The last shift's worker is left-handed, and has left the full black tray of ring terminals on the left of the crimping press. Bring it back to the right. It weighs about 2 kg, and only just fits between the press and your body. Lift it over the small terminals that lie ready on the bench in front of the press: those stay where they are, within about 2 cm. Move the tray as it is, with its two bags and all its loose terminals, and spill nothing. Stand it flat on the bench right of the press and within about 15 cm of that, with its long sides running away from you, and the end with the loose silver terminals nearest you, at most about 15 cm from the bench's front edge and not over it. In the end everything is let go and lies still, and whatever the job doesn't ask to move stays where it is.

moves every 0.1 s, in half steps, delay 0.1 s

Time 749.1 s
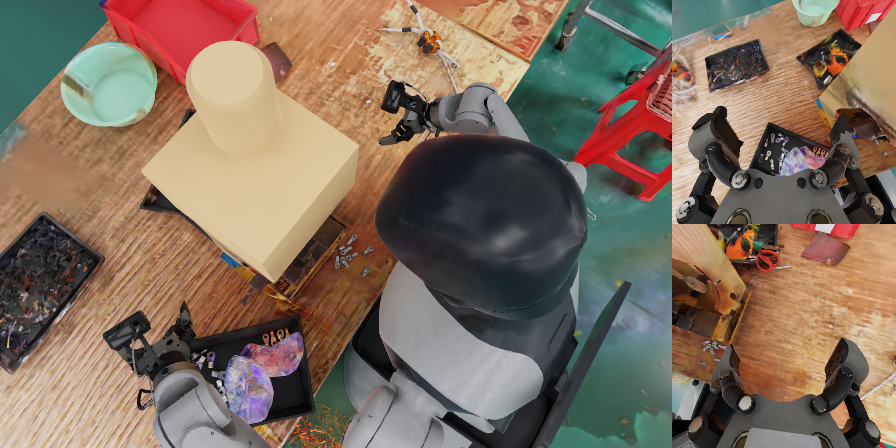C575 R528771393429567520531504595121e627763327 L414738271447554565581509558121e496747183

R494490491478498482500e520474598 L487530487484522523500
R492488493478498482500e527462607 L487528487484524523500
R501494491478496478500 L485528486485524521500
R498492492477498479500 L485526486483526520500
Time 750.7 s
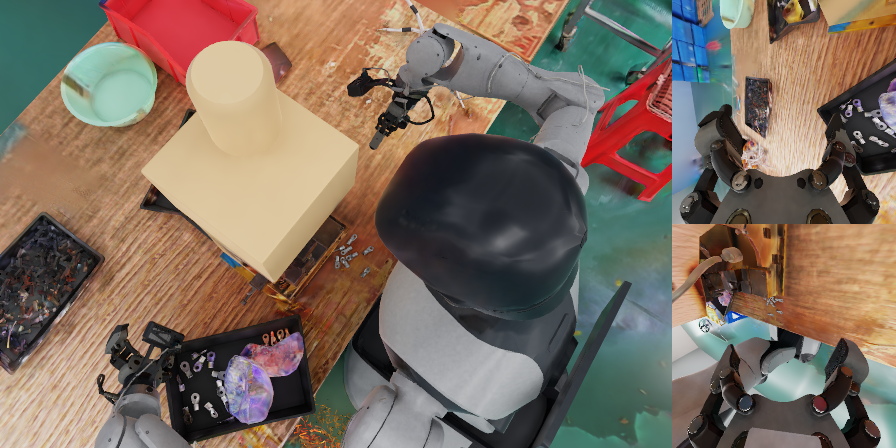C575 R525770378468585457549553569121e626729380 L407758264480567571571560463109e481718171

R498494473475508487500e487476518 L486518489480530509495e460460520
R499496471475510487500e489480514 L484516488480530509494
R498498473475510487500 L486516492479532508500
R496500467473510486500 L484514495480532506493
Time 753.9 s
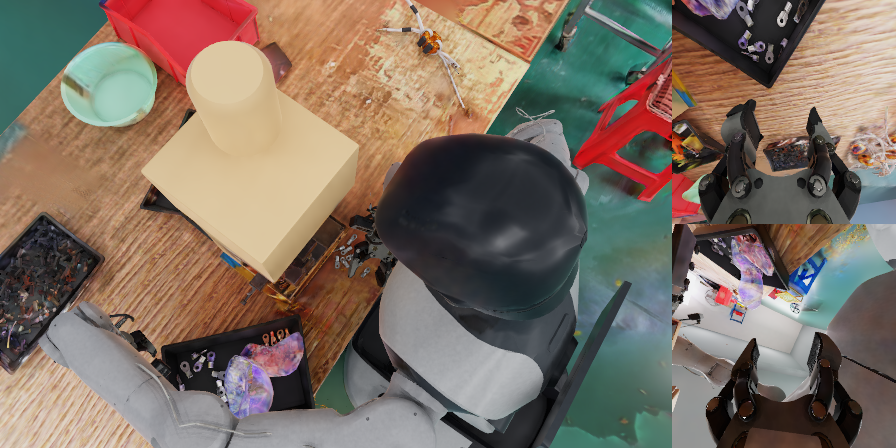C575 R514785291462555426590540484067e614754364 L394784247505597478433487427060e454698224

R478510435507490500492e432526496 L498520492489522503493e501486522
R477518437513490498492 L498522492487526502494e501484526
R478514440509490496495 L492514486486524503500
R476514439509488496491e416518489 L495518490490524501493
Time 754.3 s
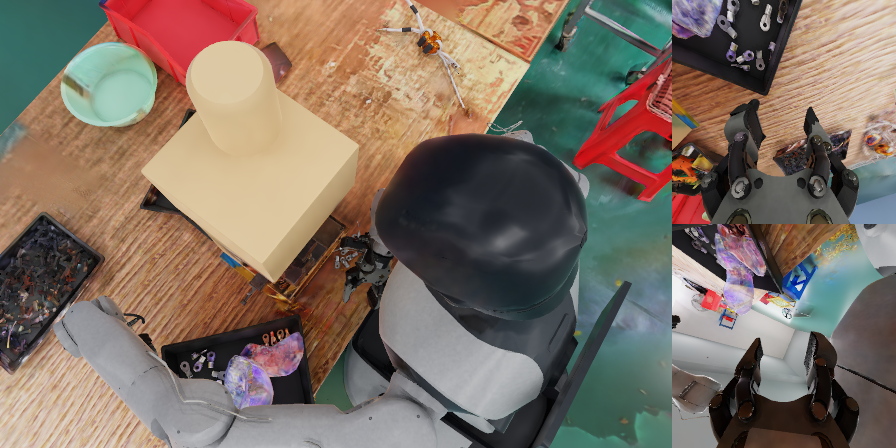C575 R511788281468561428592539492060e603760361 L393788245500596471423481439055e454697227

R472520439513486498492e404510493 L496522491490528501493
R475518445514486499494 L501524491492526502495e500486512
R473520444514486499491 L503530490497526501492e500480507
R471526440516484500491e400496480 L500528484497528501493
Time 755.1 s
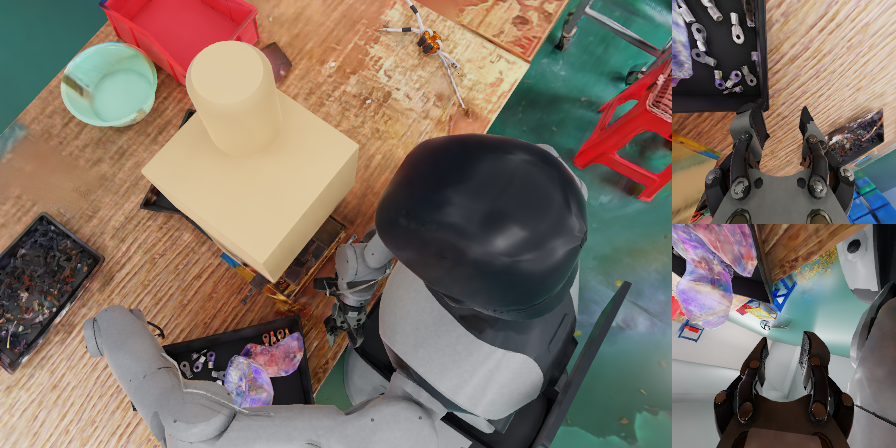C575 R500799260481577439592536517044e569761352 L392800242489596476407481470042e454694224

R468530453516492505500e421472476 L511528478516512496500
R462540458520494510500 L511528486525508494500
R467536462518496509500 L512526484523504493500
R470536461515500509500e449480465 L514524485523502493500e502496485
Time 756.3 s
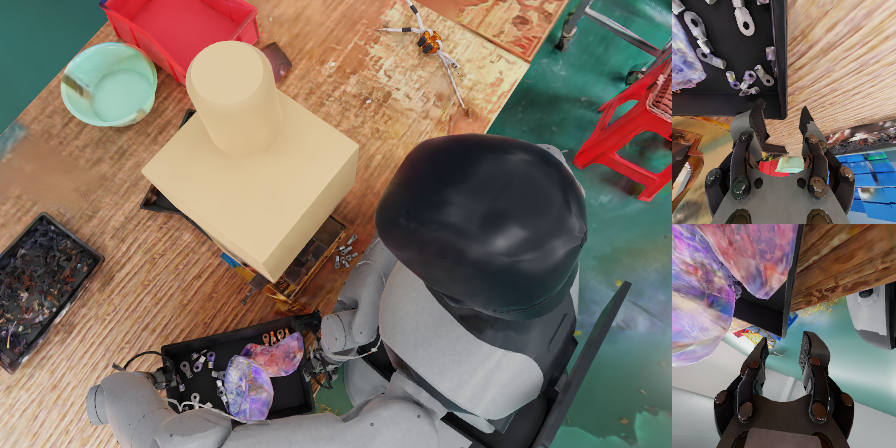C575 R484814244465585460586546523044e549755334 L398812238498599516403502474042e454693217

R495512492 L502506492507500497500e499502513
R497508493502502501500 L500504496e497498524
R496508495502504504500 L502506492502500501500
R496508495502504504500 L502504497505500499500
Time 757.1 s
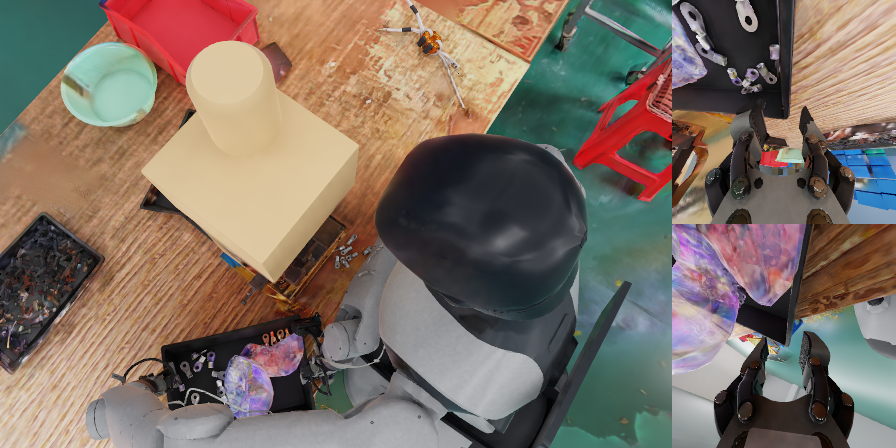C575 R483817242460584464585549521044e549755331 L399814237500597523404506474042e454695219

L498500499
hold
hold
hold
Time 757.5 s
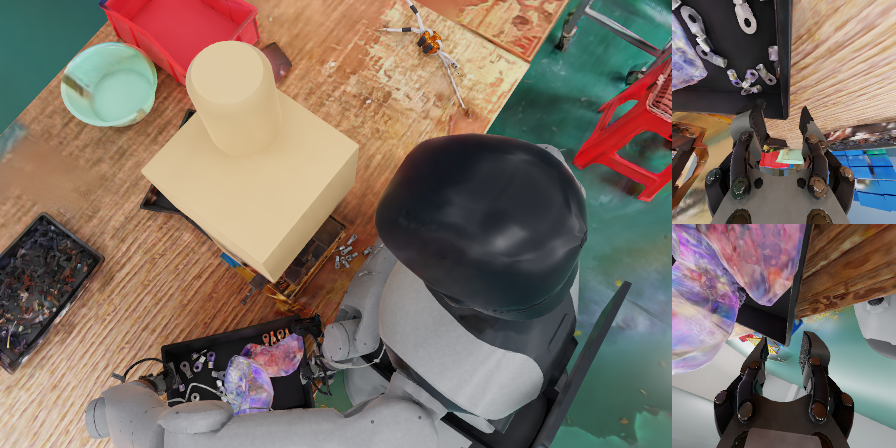C575 R483817242460584464585549521044e549755331 L399814237500597523404506474042e454695220

hold
hold
hold
R499506497500502500495 L501506503
R499512495500502500495 L500510504502500501500
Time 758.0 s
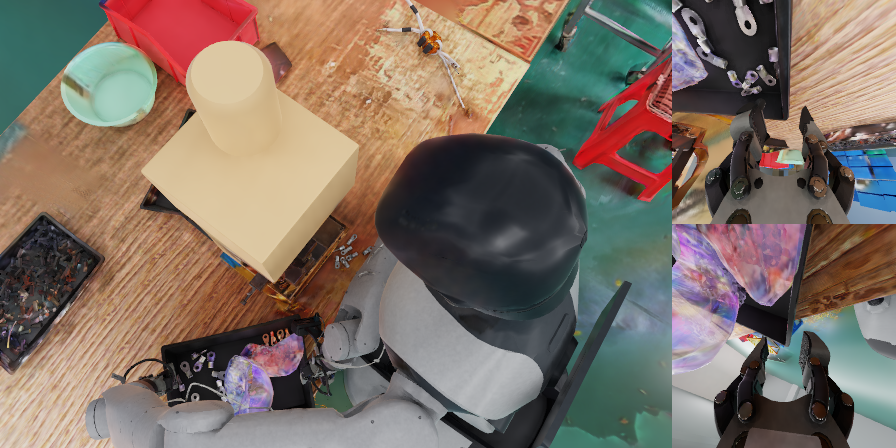C575 R483817243460584464585549520043e549755330 L399815237500597522404506474042e454695221

R495524490500500500492 L497524510500502504500
R491534488500500500494 L494534513499502506500e501528533
R491538488501500498494 L498540515e502536539
R491536488 L498538503
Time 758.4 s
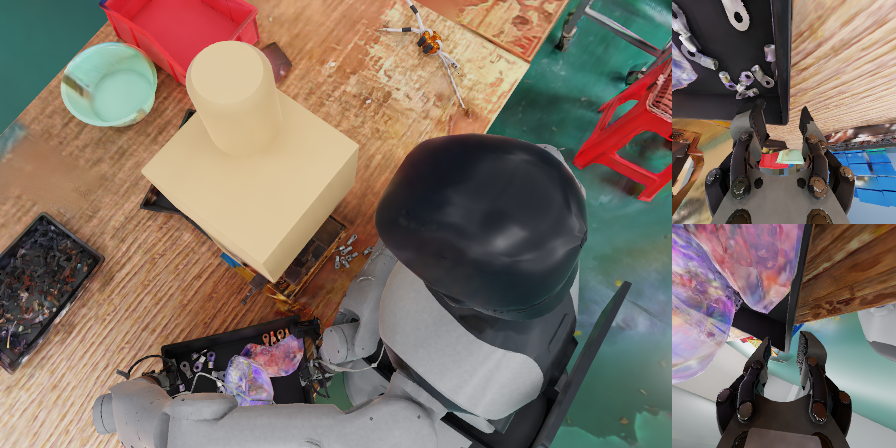C575 R481823240460584464585549520035e549756327 L398820240497597523403503475042e454700224

R494522491e508508479 L498526499
R494518494e510508483 L499520502
R496518491 L499520506
R494518494 L500520507
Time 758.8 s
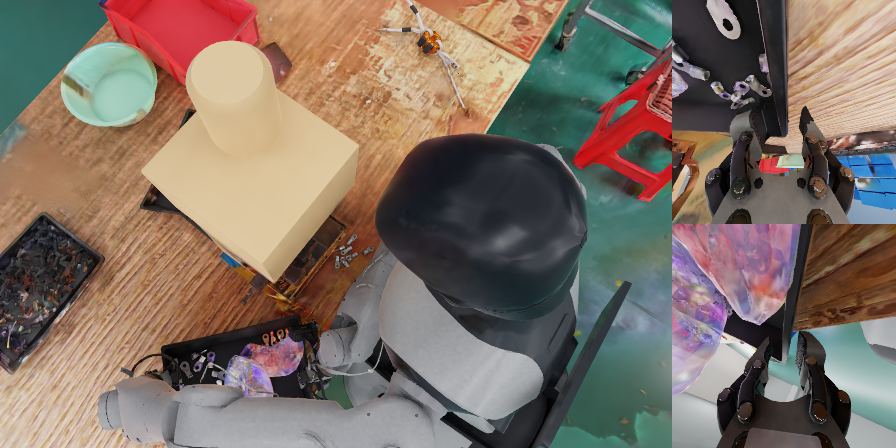C575 R480827239460584464585549520033e550756324 L397825240497597522403503475042e454705227

R496512495 L500514504e503514514
R498510496 L501510503e503510514
R496510495 L498512499
R496512495 L500512500
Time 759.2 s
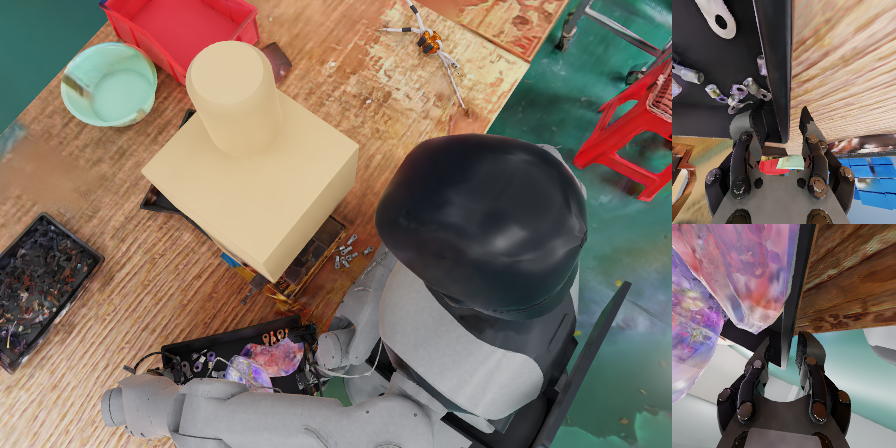C575 R479830238460584464585549520033e549756322 L398828241497597523403503475042e455709229

R498510496 L500510500
R499508497e509508489 L501508503
R498506496e511508490 L498508503
R499504497498502499468 L501504503500500500460
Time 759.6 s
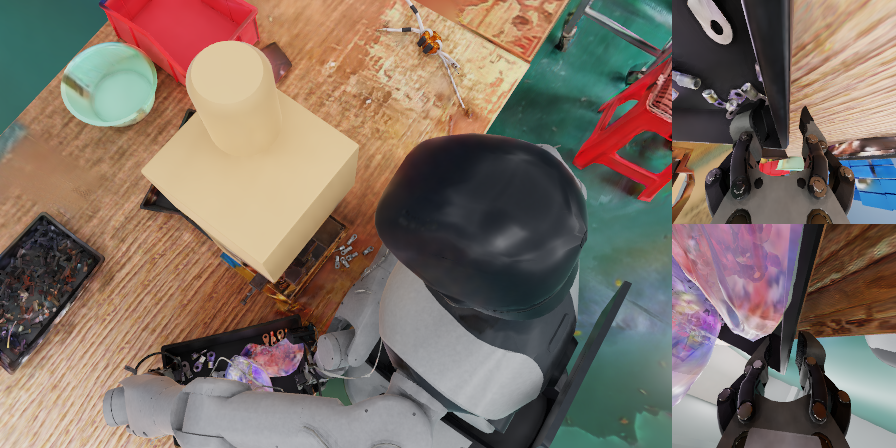C575 R479832238460584464585549520027e550757320 L397830241497597522403503475035e456711229

R500500500500500500468 L500502500501500503460
R500500500500500500480 L499500502502500501472
R500500500500500500492 L496498500499500502489
R500500500500500500492 L496498500499500502489
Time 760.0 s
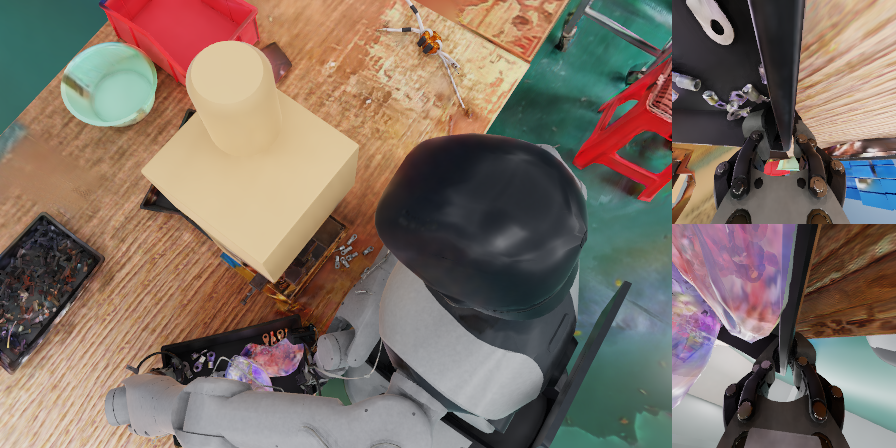C575 R478832238460584464585549520009e551757320 L398830241497597523403503475012e456712229

R500500500500500500492 L496498500499500502489
L496498500
L497498501
L497498501
hold
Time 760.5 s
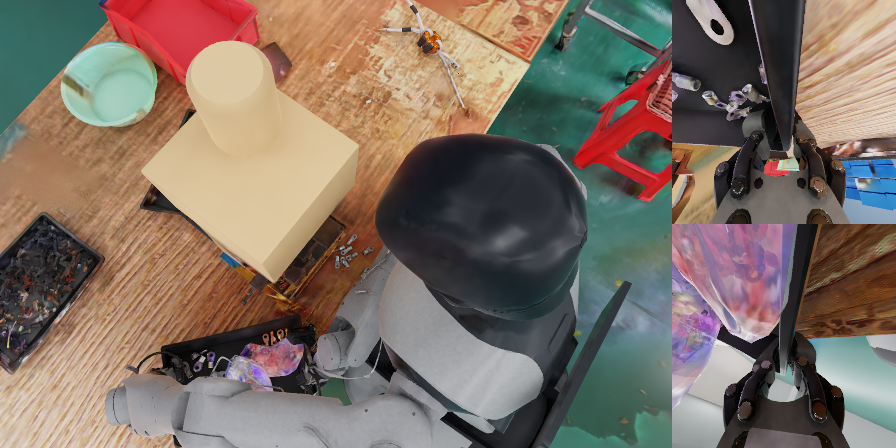C575 R478832238460584464585549520009e551757320 L398830241497597522403503475012e456711229

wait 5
R500496500 L497494501
R500492500 L497490501
R501482498 L498482499
R500472496 L498476499501498498490
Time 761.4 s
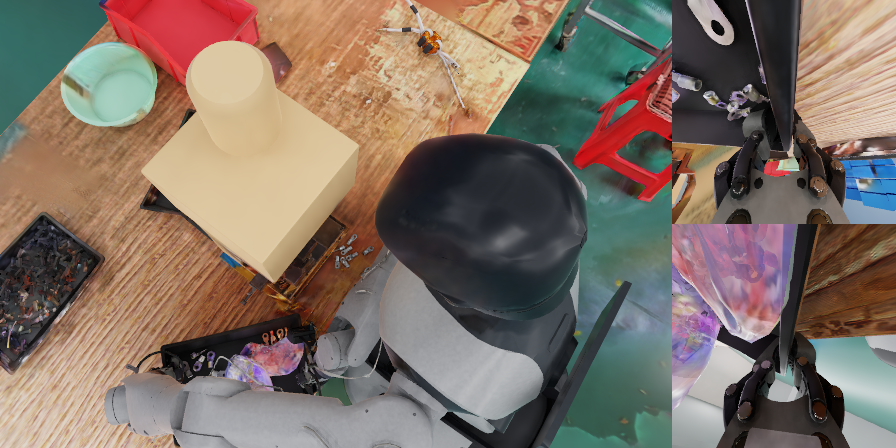C575 R479831240460585466585548521008e551757321 L399828241498598522403503475011e455708229

R499462490 L497470498
R500454488 L496466495503498499490
R509458494495492501494 L504472489502492497491
R516464500495486501494 L511478481504488493491
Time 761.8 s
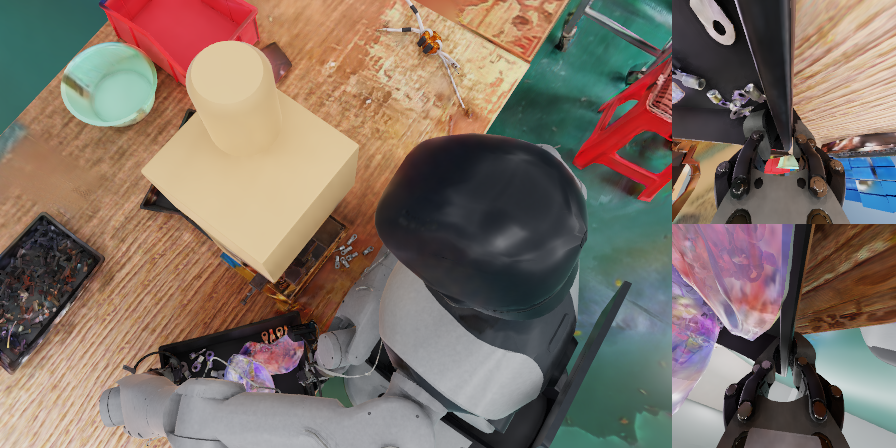C575 R480827240461585465585548522008e551758323 L400824240499598522404505473009e454703228

R522472506496484502494e511508532 L519486476504486493491
R525478506496484502494e511506532 L522490476504484493492
R528484508496484500493 L527494474503484490492
R528486512496482500493 L529496471505482491493
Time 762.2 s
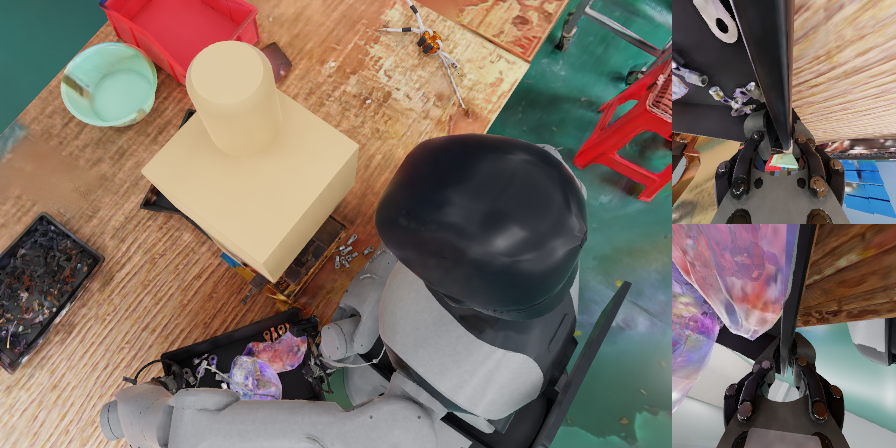C575 R484825243465585461582548531008e553758330 L405822235502597524407511464008e454699224

R528486515497482501493 L529498471505482491493
R528486515497482501493 L532498470506482490493
R527486517497480501493 L535496470506480490494
R529486518497480501493e484474549 L538498467506480490494
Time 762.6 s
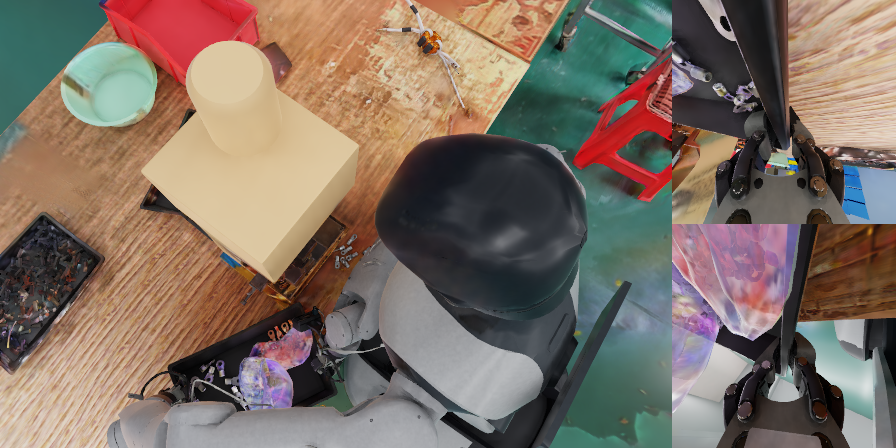C575 R490824247471585457578547541008e552756339 L412822229506596528414519453007e454696219

R528488519497480501493e480468549 L540498468506480490494
R526488523499478502493 L541498466508478491495e507484450
R526488523499478502493 L544498466508478491495e508484444
R528488524499478502493 L547498468508478491495
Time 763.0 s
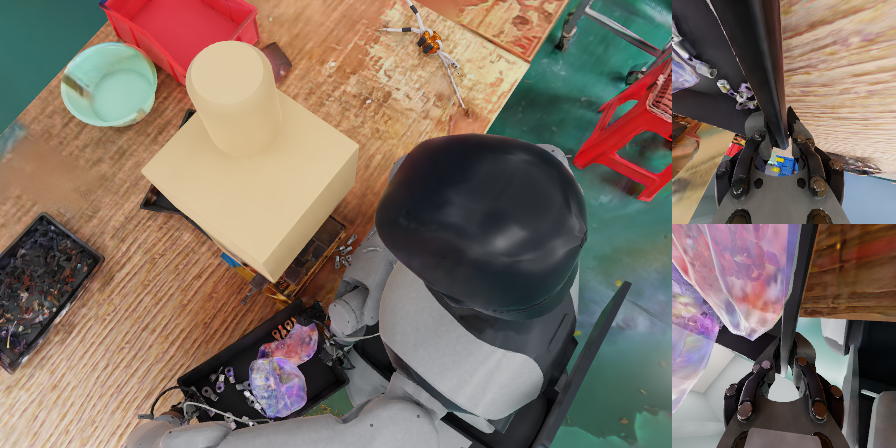C575 R496824252479585453571547553008e549750348 L422822222508594533424527440006e455692210

R528488524499476502493e480458541 L553496471511478490495
R527488525498476499493e473452540 L555496470511476490495
R517490515498486499493 L534496483509484494494
R513494513500488500493 L531496491509488494494
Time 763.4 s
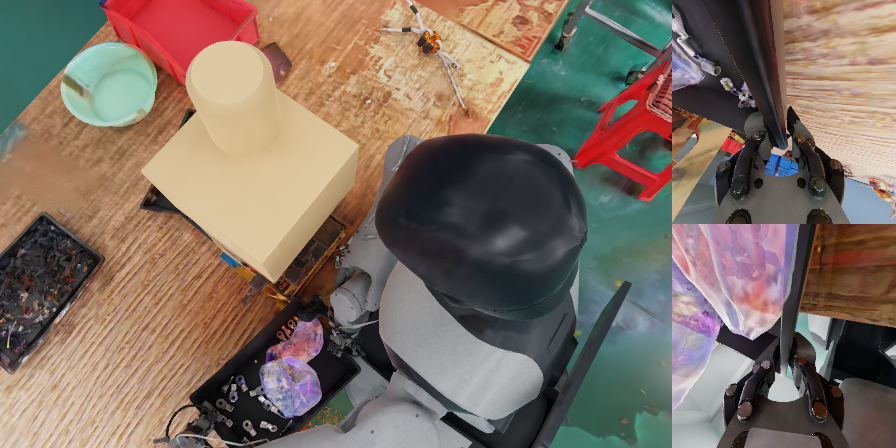C575 R500823255485585450564547561008e547745354 L431822216508593537433532433007e457690202

R515494514500486500493 L534496490510486495494
R518494516500486500493e481464519 L540498484510486492493e515498460
R513494510500490500493e481468512 L527498493506490494493e511498469
R508496510500490500493 L521496496507492497492
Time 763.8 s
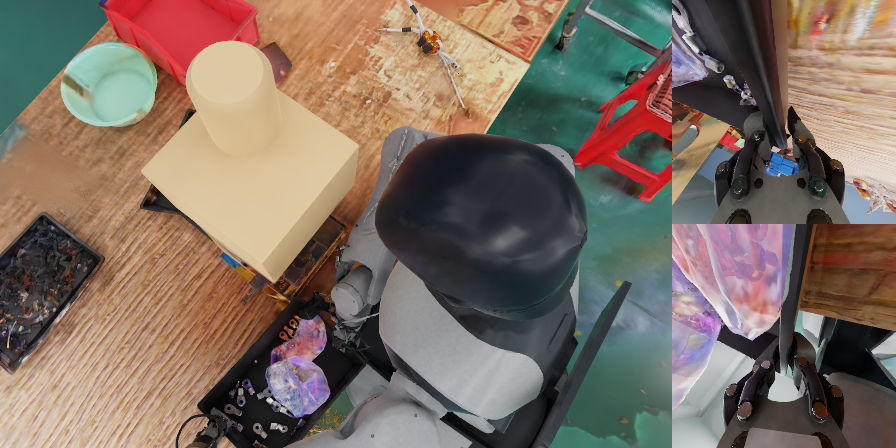C575 R502822258489585449558547566009e545740357 L437822213507591542441537429009e459690197

R508496507500492500493 L520496498507494497492
R509496505498494499493 L522498495506494494492
R509498505498494499493 L517498499505494496492
R507498504e486478503 L517498499505494496491
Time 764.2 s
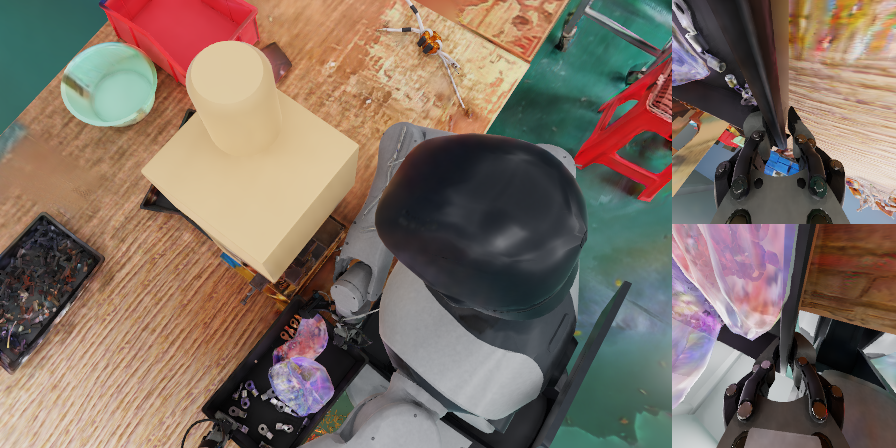C575 R504822259491585448556547568009e543737358 L440822212507590543444539427010e460689194

R505496503500496500493e485478502 L514498499507496497491
R504496505502494501493 L513496501507496497491
R507496504 L516498500504496498491
R508496502500496500493 L516498500
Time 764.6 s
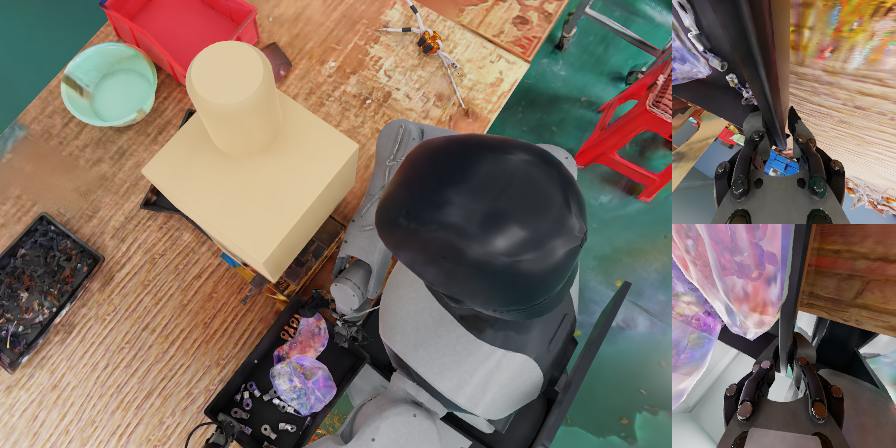C575 R504822259492585449554547570009e542735358 L441822211506589545446541426010e460689192

R504496500 L511498502
L505498503e504502489
L505498503e504502489
L505498503
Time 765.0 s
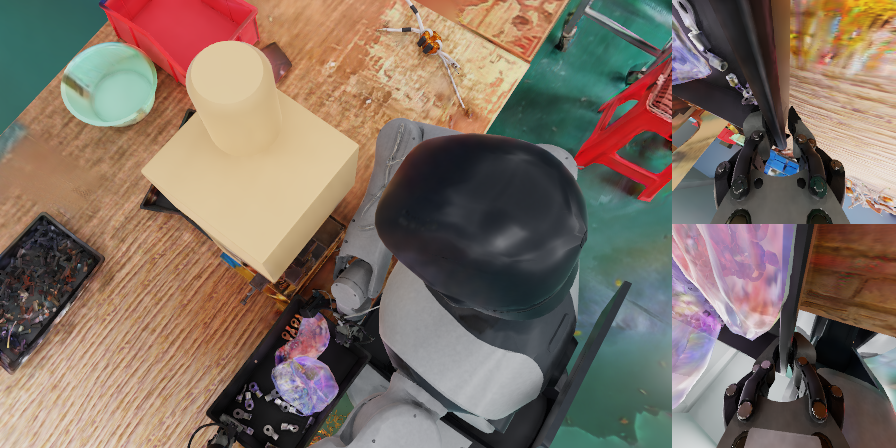C575 R504822260492585449553547570009e542735359 L442822211506589545447541426010e461689190

L504498505
L504498505
L504498505
L504498505
L504498505e515506472
L504498505e530510446
L503498507e537516438
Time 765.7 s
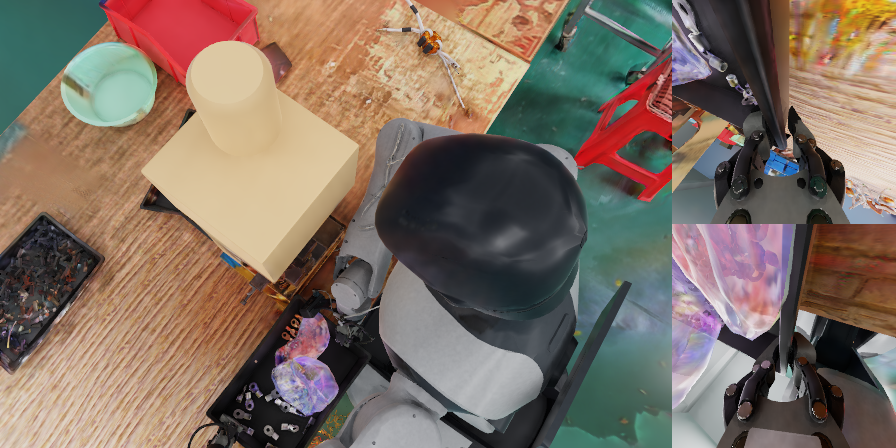C575 R505822260492585449553547570009e542735359 L442822210506590544446540426010e465691184

L502496508505498499490e541520440
L501496510505498499490e541524443
L501496510e544528447
L499496509e542528453
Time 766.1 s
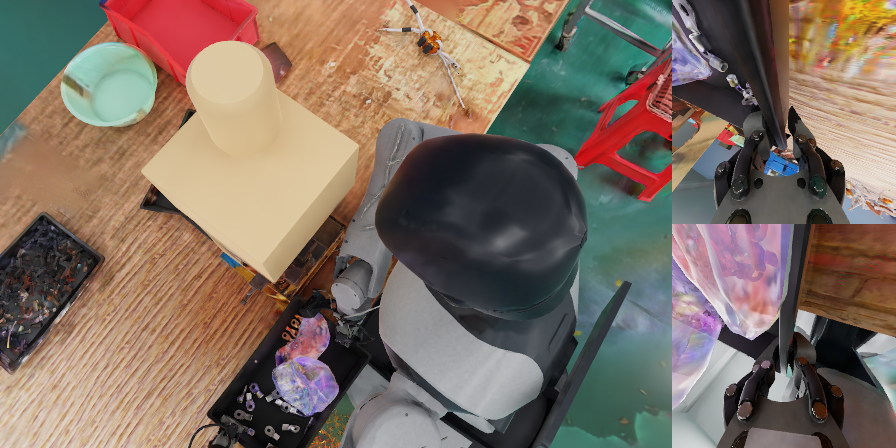C575 R505822260492586449553547570009e542735359 L442822211507589544447541426010e471694175

L500494507
L500494507
R501496498 L502496508
R501496498 L502496508
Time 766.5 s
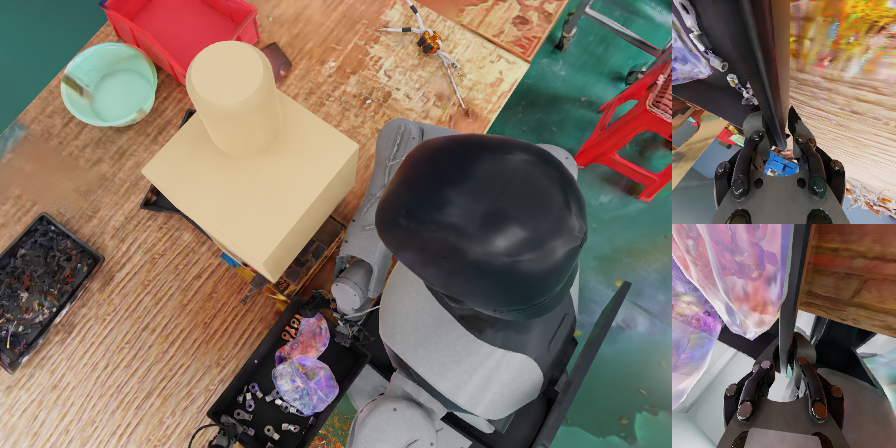C575 R505822260492586449553547571009e542735359 L442822211506589545447541426010e476696171

R501496498 L502496508
R501496498 L502496508
R501496498 L500496507
R501496498 L500496507
R507496504 L507496516
R510496511 L514496523
R521496527 L525496541
R530496539 L532496552
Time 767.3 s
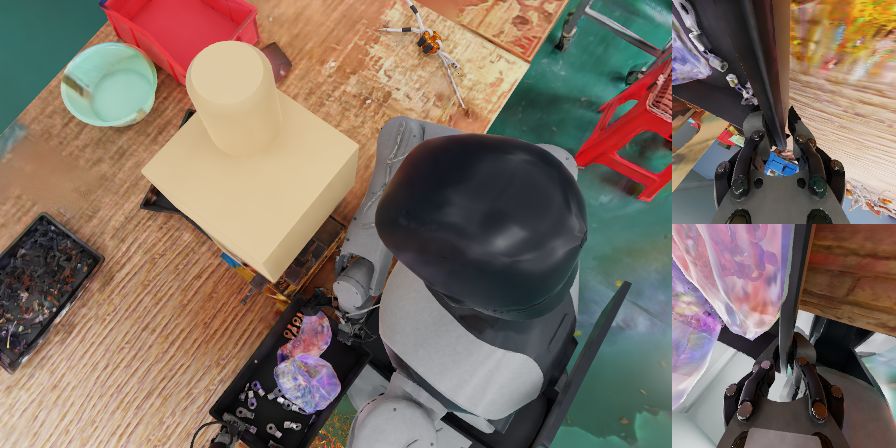C575 R507823262493586449553547571009e544734362 L445822213506590544448540425010e476696171

R539496552498500499493 L541496564507502500491
R543494556 L544496571508502498491
R535494547 L538496560507502497491
R537496548 L539496559
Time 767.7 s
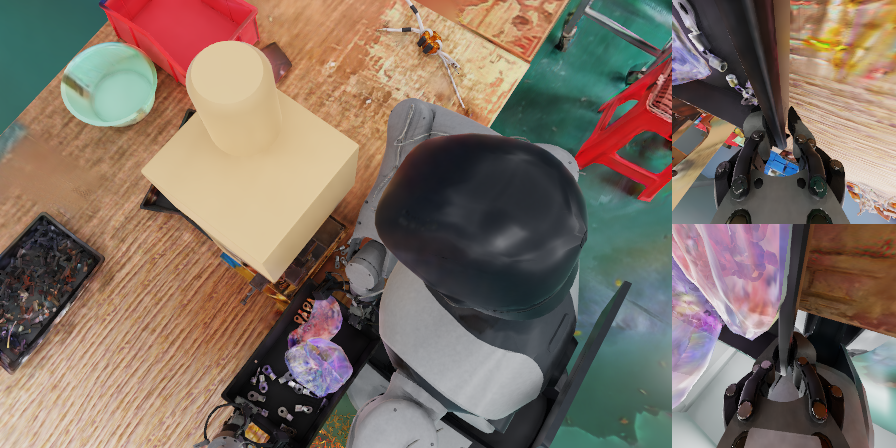C575 R514822273493586449553547571009e550731370 L452823224507589545448542426010e475696171

R542496554501500498493 L544496566
R542496551 L543494564
R540496550e552488541 L544494562
R543496556e560488543 L547496566e474496528
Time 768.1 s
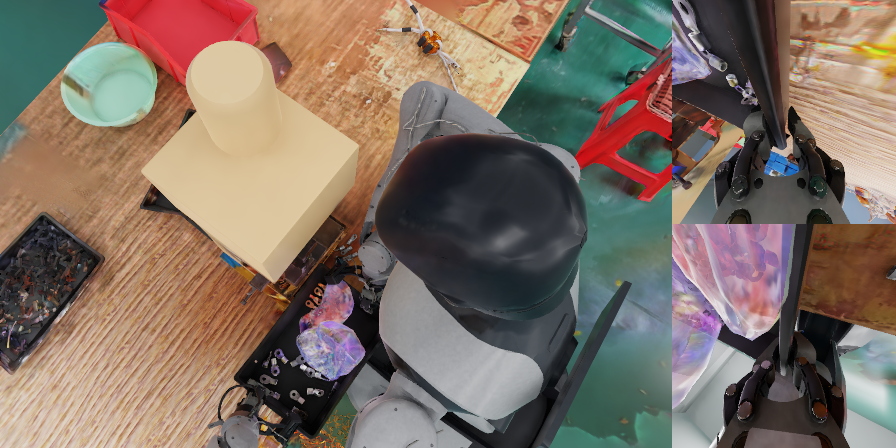C575 R522822283493586450553546571009e557727378 L459823234506589545448541426010e472696174

R542496551 L546496563e470496534
R542496551 L547494561
R543496556 L549494567
R542496554 L548496564
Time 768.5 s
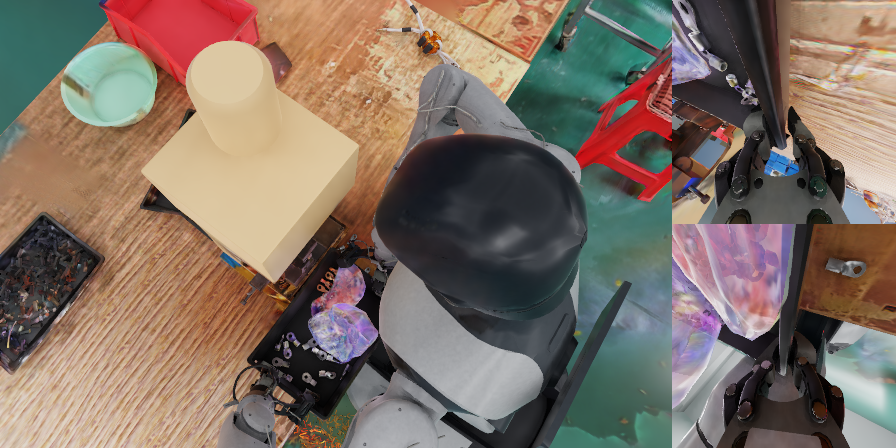C575 R531823295493586449553546571009e569723386 L468823246506589545448541426009e467697181

R542496554 L548496564
R544496555e568476527 L550496565
R542496554e570480523 L548496564
R545496553 L551496563
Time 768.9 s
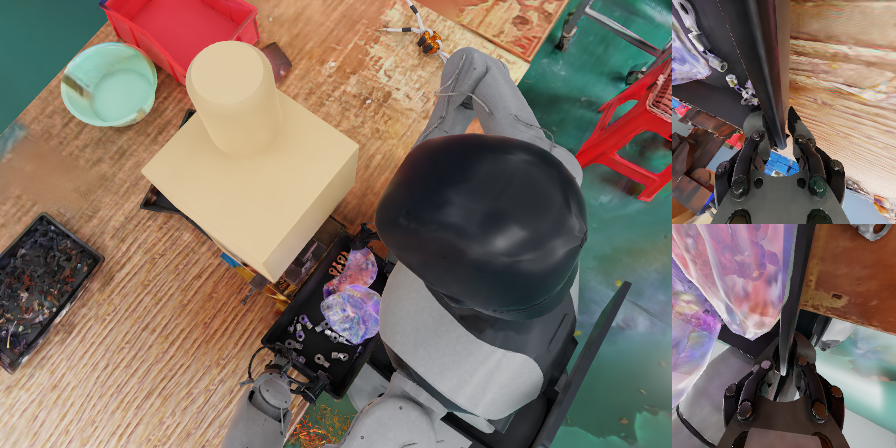C575 R539823306493586450553546571009e581717391 L476823258506589545447542426009e462699189

R546496556 L551496566
R544496555 L551496563507500497491
R544496555 L550494565507500497491
R546496556 L553494567505500496491
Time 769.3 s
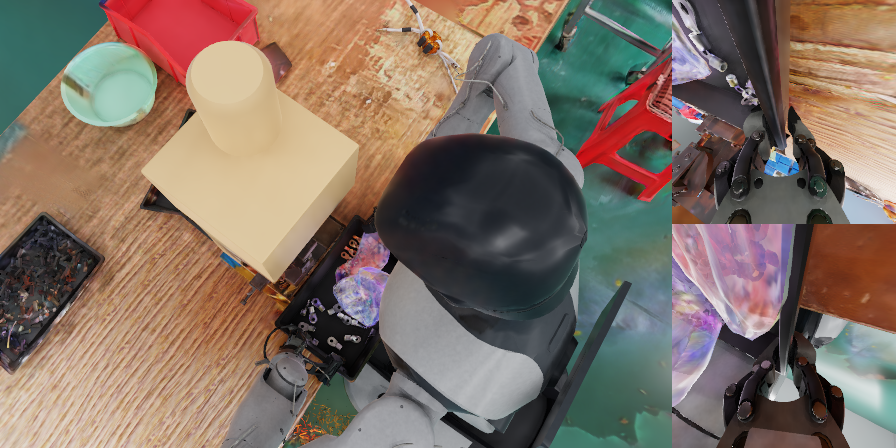C575 R546822316493586449552546571009e592713393 L484823267506589546448542426009e459703197

R545498557e580480499 L551494566505502496491
R543498556e585484495 L550494565507502497491
R544498559 L551494566507500497491
R542500558 L551494566507500497491
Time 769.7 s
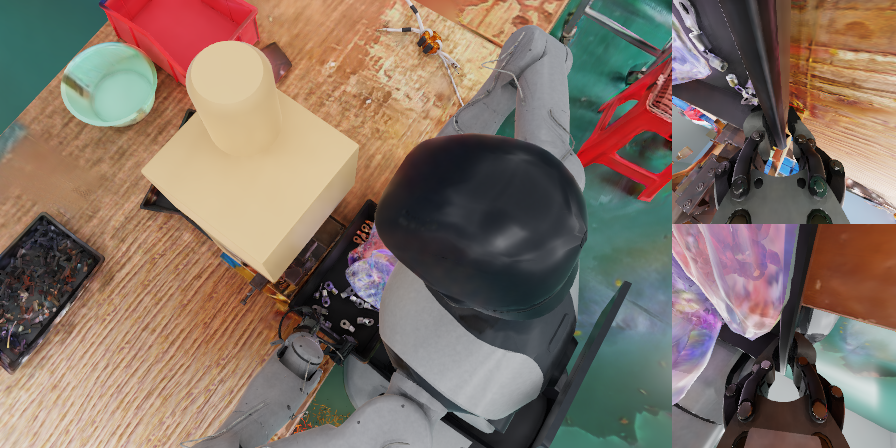C575 R555822327493586449552547572009e607709393 L492824279507588547448543426009e457709206

R542500558 L551494566507500497491
R543500561 L552492569507500497491
R540500557 L550492565508502495491
R540500557 L549492567508502495491
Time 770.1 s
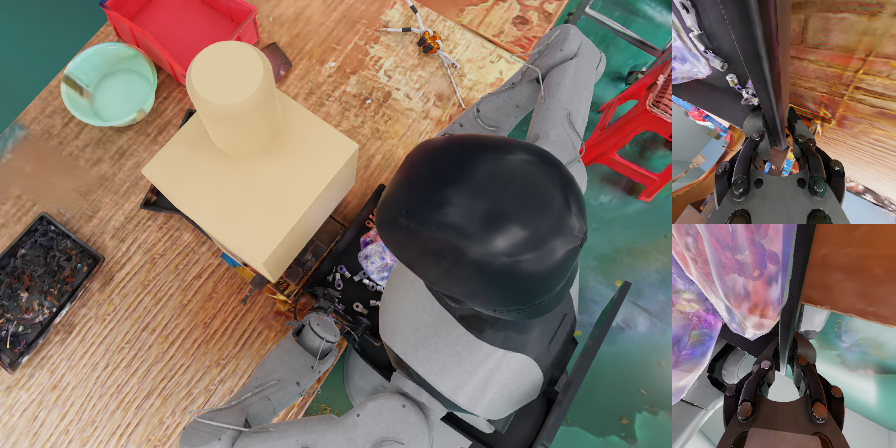C575 R565822340494586449552546571009e622706388 L502824291508587548448545427010e457716217

R541498560 L551492566505500496491
R538500558 L549492562505500496490
R536500557 L549492562508500495490
R540500561 L551492566508500495490
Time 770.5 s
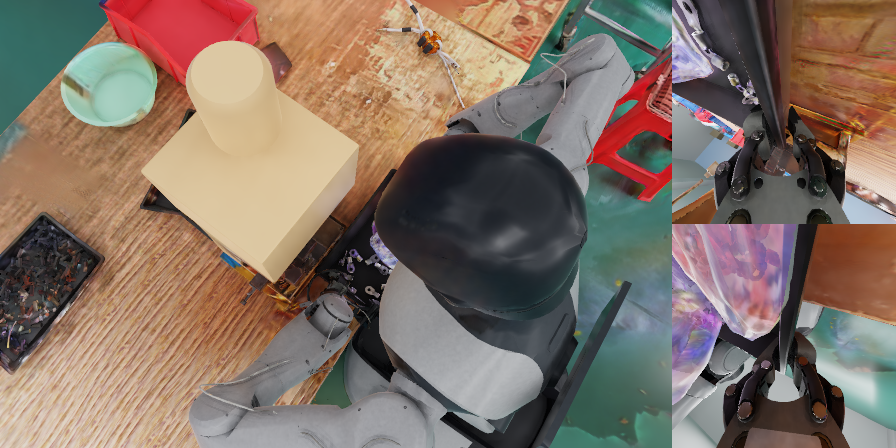C575 R573822350494586449552547571009e633706382 L510824303509587549448546428011e459721227

R538500558 L547492561506500494490
R537500559e521494485 L548492564505498496490
R536500564e512492491 L550492565507498497490
R539502556 L548492559508500495490
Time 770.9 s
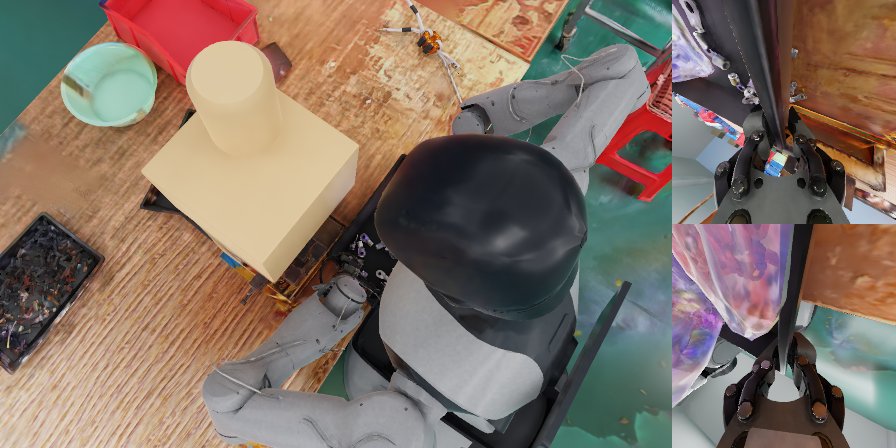C575 R580822362493586449553547571009e639706378 L517824314509586550449547428011e463727236

R538500553501500498492 L549492558506500494490
R537500562 L550490565505500496490
R530500558 L544490559505498496490
R528500559 L542490558505498496490
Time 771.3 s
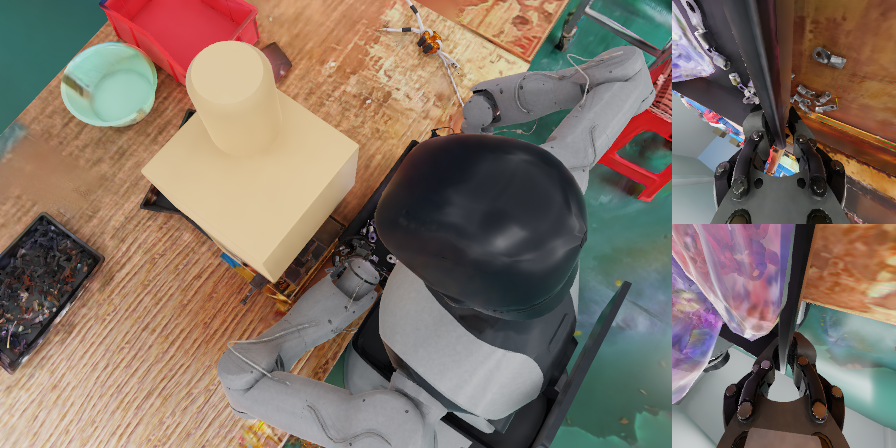C575 R587822371494586449552546572009e640705378 L524824323509586551449548429011e467731244

R529498564 L543490564
R521498555 L535490551
R516502547501500498492 L531494545505498496490
R515504544 L532500540503498495490
